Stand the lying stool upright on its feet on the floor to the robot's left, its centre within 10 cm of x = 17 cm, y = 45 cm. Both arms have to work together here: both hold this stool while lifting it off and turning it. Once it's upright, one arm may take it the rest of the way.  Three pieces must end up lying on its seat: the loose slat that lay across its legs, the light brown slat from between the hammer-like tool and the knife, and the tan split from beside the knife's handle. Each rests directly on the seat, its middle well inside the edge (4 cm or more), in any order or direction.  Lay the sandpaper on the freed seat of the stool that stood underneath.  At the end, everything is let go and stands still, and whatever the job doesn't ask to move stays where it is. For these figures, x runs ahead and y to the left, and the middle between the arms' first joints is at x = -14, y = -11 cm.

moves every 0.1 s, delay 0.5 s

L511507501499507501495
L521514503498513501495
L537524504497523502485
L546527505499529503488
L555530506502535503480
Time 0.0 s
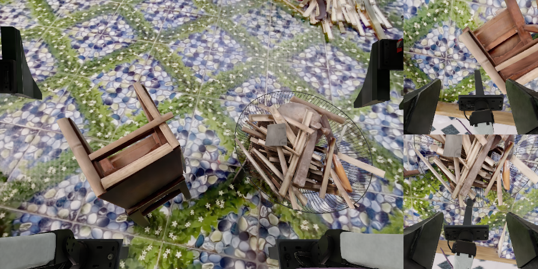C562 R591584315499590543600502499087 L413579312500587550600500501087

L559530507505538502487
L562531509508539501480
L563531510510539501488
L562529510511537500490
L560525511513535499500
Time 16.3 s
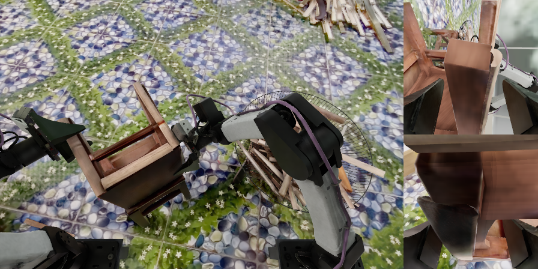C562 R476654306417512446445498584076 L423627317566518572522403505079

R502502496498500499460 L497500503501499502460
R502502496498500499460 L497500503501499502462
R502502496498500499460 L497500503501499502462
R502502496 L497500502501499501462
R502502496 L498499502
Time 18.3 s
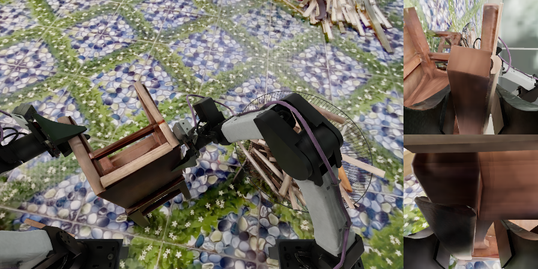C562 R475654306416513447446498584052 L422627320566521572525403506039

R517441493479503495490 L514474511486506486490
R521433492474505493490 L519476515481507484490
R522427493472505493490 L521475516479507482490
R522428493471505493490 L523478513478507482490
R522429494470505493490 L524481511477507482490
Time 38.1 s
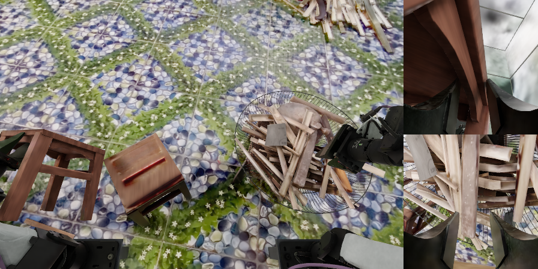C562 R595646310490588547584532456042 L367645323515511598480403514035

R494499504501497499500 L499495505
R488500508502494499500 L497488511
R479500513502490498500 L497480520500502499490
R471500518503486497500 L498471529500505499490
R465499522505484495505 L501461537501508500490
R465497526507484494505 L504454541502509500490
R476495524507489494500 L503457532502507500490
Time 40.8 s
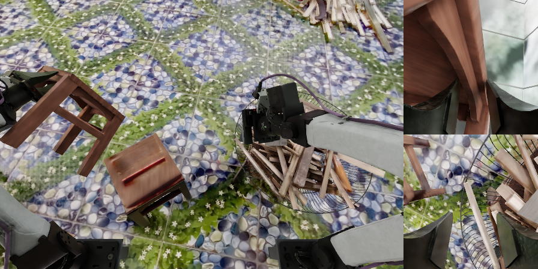C562 R540651331470582549594519527061 L391625368554512583489403520035

R455482538519496499505 L525480529507509504490
R461482534518497500500 L521479525507508504490
R461481534518497500500 L524480524507509504490
R460480534519498500500 L525480522507509504490
R453480536520497500500 L527481524508510504490
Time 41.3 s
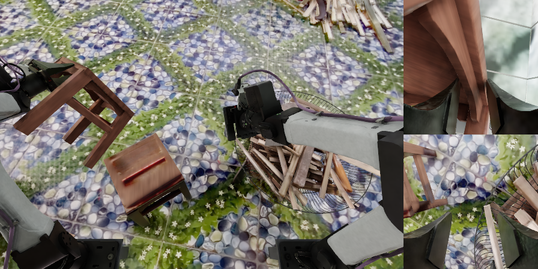C562 R527652337467577555592513536068 L400626377562512578492403521035

R460480531518498501500 L522480519508508504490
R460480531519499501508 L525481518508509504490
R460480533520500502508 L527481516508509504490
R452479535521499502505 L529481519509510504490
R461479529518499502500 L523479514509509503490
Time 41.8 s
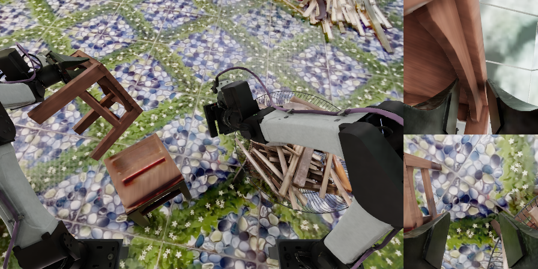C562 R512653344464571560589506546068 L410627385569512572496402520035

R461477529519500503500 L524481513509509503490
R459477530520500503500 L525482512509509503490
R454478531521500504500 L526483512509510503490
R450479529522499504500 L529485512510510503490
R449477528523500505500 L531485510510510502490
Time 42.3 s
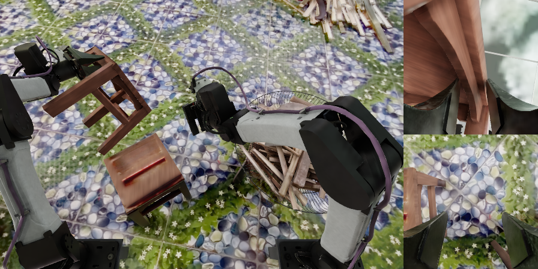C562 R498654349461564566585499552076 L420631391575512565500402519035

R455475527522501505500 L528483508510510502490
R456474527522501506500 L524482507510509501490
R459473525521502506500 L519478507510508501490
R463474524519502507500 L513475507511507502490
R467475520518502507500 L508470506511506502490
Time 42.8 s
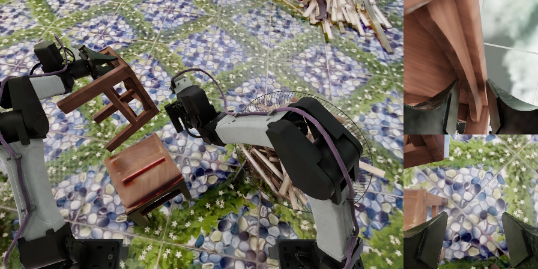C562 R484655355457553573582490556076 L429636394579513560502402519035

R471475517516502507500 L505467505511505502490
R474475516515503507500 L504466504511505501490
R477476514514503507500 L503467503510504501490
R481476512512503507500 L504467503510505501490
R483477511511503507500 L504467503510505501490
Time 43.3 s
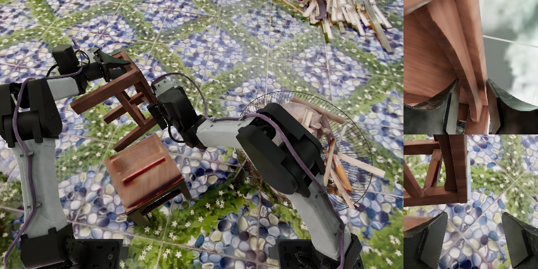C562 R470655361453540579581483557076 L436641395582513556503402519035

R483478510511503507500 L503469504509504501490
R482478510511503507500 L503475503508503501490
R482479509511502507500 L502484501505501501490
R483480508510502507500 L502491500
R487479508509503506500 L500493501
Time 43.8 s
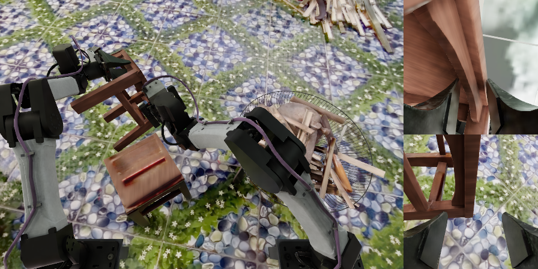C562 R465654363452533581580479556076 L436639396583512555503401517035

R489478507508503506500 L500493501
R490478506507503506500 L499493501
R491479506507503506500 L498493501
R491479506507503506500 L498493501
R491479506507503506500 L499494501
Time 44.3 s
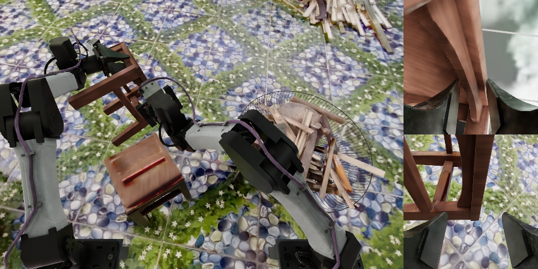C562 R461654364451529582580478556076 L437634396585510552504401512035

R492482505506502506500 L499494501
R495488503504502504500 L499494501
R499496502 L499495501
L499495501
R501502500 L499495501
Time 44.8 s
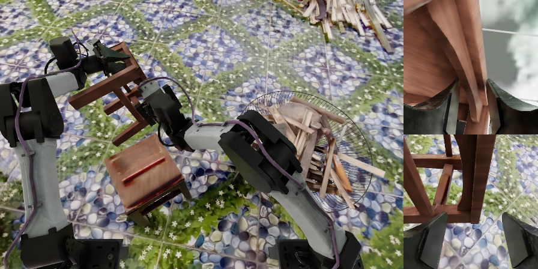C562 R460651365451525583581477554076 L437634396585509552504401512035

R501502500 L499495501
L499496502
L499497501
hold
hold
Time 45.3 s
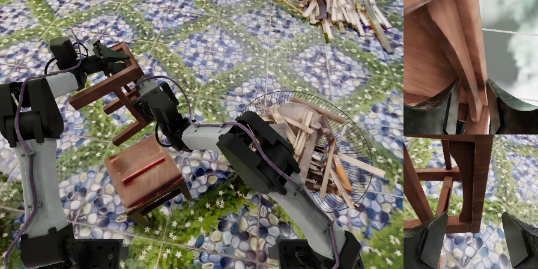C562 R459648366452520585583478552076 L437634396585509553504401511035

L499502501
hold
R492503508498500500500
R485505515497500499500
R486507515496500499500
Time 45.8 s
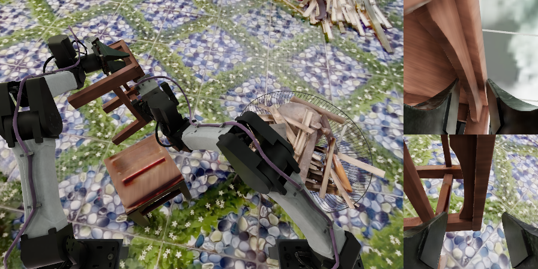C562 R459648366452520585583478552076 L437633396584509553504401510035

R492514513494500497500
R496520512492500495500
R494520512492500496500
R496520510492499496500
R499520509492499496500
R501519509492500496500
R502517510493500497500
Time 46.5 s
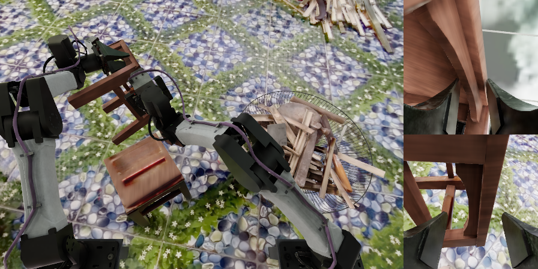C562 R452646372452518586583479551076 L437633396584509553504401510035

R504516507494500497500
R505516507494500497500
R504516508494500498500
R503513508494500498500
R505513506494499498500
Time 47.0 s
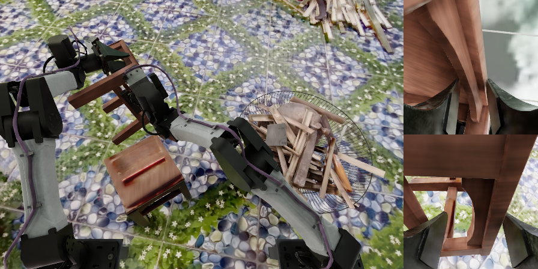C562 R448648375452521585583480551076 L437633396584509553504401510035

R506513503494499498500
R506512502495499498500
R505511502495499499500
R505510502496499499500
R505508502496500499500 L500502500
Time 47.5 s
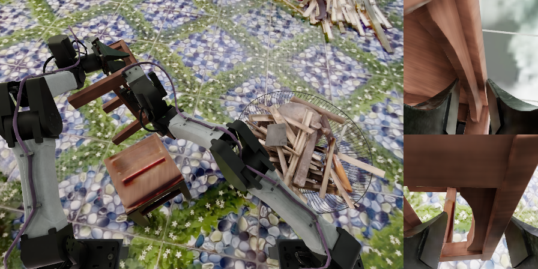C562 R448649377453523585583480551076 L437633396584509553504401510035

R503506501 L501503499
R501504500498500500460 L500503499
R499501499500499500460 L500503499
R498500499500499500460 L500503499
R496500497500499500460 L501502499
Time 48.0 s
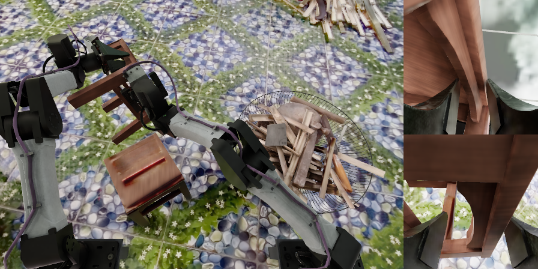C562 R449651378453526584583480552076 L437632397584509553505401509035

R496500497501499500460 L501502499
R498500498501499500460 L501502499
L501502499
L501502499
L501502499
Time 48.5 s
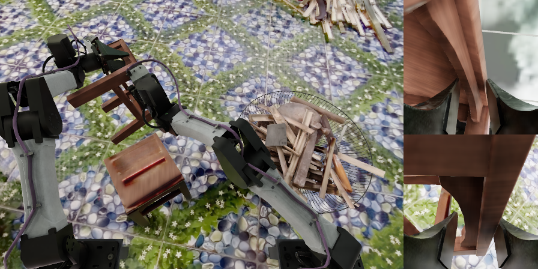C562 R450653379454527584583481552047 L436632397584509554505401509035

L501502499
L501502499
L501502499
L501502499
L501502499
L501502499
hold
L500502499
hold
R502500501501499498490 L500503499499500499514
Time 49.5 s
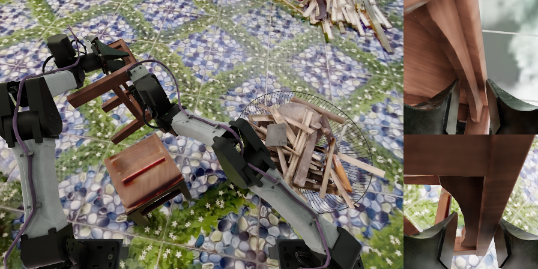C562 R450653379453527584583481552047 L436632397584509554505401509035

R504501502503498497490 L500504499
R505502504506497493490 L498505498499499499509
R505498507509496491490 L496506498502499501495
R505496508511495488490 L493507498504499502500
R505497509513494486490 L492508498506499502500
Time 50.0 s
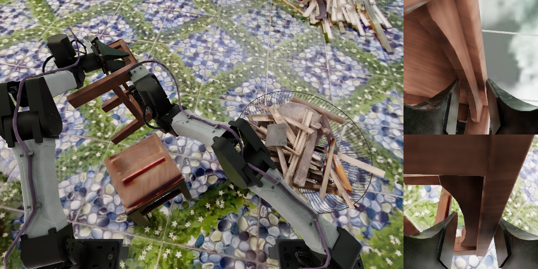C562 R450653379453526584583481552047 L436632397584509554505401509035

R504499509514494485490 L490510497506499502504
R503500508515494484490 L490513495507499503500
R502501507516493484490 L489516494507499503500
R501500507516493484490 L488518493507499503500
R500499507517493483490 L488518493508499503495
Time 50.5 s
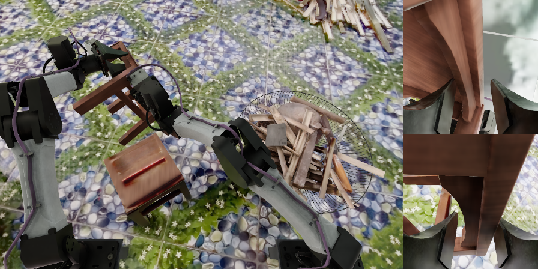C562 R453654380452525584578468554047 L436633396584509554501401515047

R500499506517493483490 L487519493509499503495
R499500505518492482490 L487521492509498503500
R499501504518492482490 L486523492509498503500
R498503503518492481490 L486526492508497504500
R497504502518492480490 L485528492508497504500
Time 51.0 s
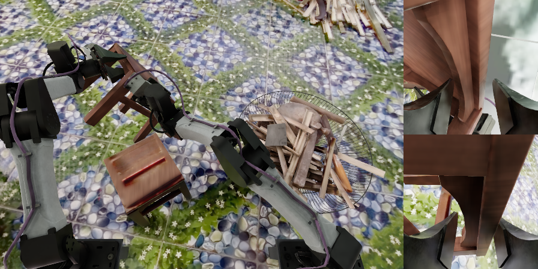C562 R454656382450520584568449553047 L434637394583509555500401516052

R497504501519492480490 L485531491508497504500
R496505500519492479490 L484532491508497504500
R495505499520492478490 L484534491507496503500
R495505498520492478490 L483535490507496503500
R494504497521492478490 L482535490506495503500
